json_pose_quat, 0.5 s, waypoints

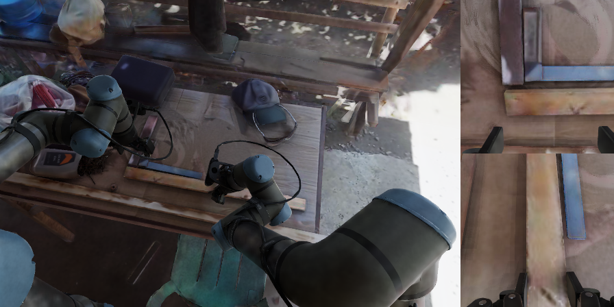R 498 52 31, 13 50 -85, 99 1 15, 41. L 509 313 145, 0 0 -100, 1 -100 0, 87. Camera 79 -97 992, 50 11 -86, 21 -98 0
{"right": {"position": [0.498, 0.052, 0.031], "rotation": [0.133, -0.665, -0.697, -0.235], "gripper": 0.041}, "left": {"position": [0.509, 0.313, 0.145], "rotation": [0.000, -1.000, -0.003, -0.001], "gripper": 0.087}}

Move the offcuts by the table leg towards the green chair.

{"right": {"position": [0.500, 0.052, 0.028], "rotation": [0.133, -0.665, -0.697, -0.234], "gripper": 0.001}}
